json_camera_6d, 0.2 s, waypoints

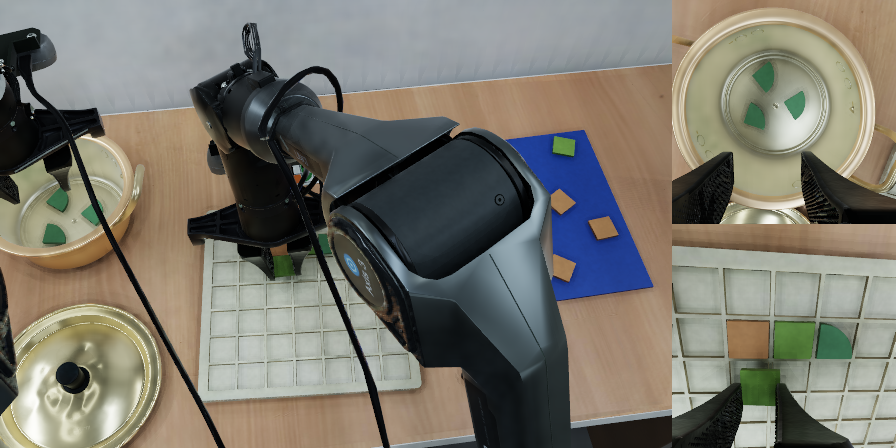R -56 41 705, 10 61 78, 99 -11 -3, 24. L -294 -41 653, -4 43 90, 94 -29 18, 44. Camera 655, 0 -52 -86
{"right": {"position": [-0.056, 0.041, 0.705], "rotation": [-0.068, -0.781, 0.621, 0.993, -0.112, -0.033], "gripper": 0.024}, "left": {"position": [-0.294, -0.041, 0.653], "rotation": [-0.343, -0.854, 0.391, 0.939, -0.295, 0.179], "gripper": 0.044}}

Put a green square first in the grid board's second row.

{"right": {"position": [-0.058, 0.044, 0.705], "rotation": [-0.058, -0.778, 0.626, 0.994, -0.101, -0.033], "gripper": 0.018}, "left": {"position": [-0.294, -0.041, 0.653], "rotation": [-0.343, -0.854, 0.391, 0.939, -0.295, 0.179], "gripper": 0.044}}
